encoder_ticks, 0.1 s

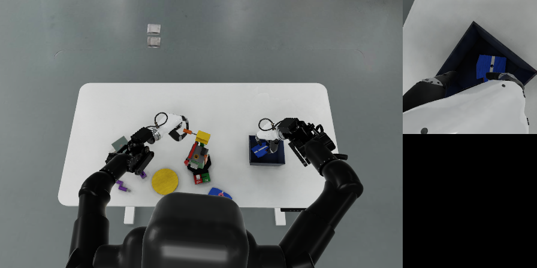R joints 81 -39 -24 61 -94 17 25, 428 -290 94, -35 4 -93, 79 54 -28, 39, tips -19 114 202, -18 176 219, -32 110 174, -53 115 167, -72 125 156. L joints -57 5 -6 -34 75 7 -15, 514 29 98, -12 -73 -68, 93 -32 18, 13, tips 30 117 189, 33 168 199, 39 126 149, 60 131 142, 82 135 135. Camera 15 -40 1221, 40 1 -92, -2 -100 -2
2971,1602,1774,2738,978,2245,2330,39,-19,114,202,-18,176,219,-32,110,174,-53,115,167,-72,125,156,1400,2099,1975,1661,2906,2127,1882,13,30,117,189,33,168,199,39,126,149,60,131,142,82,135,135

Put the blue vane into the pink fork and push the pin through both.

2958,1575,1793,2773,1057,2302,2300,46,-19,114,202,-18,176,219,-32,110,174,-53,115,167,-72,125,156,1400,2099,1975,1661,2906,2127,1882,0,30,117,189,33,168,199,39,126,149,60,131,142,82,135,135
